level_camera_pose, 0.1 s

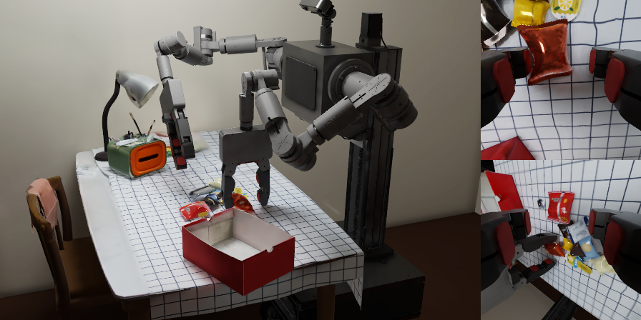R -199 692 1894, 23 81 -55, -30 59 75, 106. L 18 824 1820, 0 99 12, 97 -3 26, 106. Camera 851, 0 34 94, 100 0 0
R450673723523581445470559575106 L504706705500599512597497526106

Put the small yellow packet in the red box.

L513706708503599514596494526106
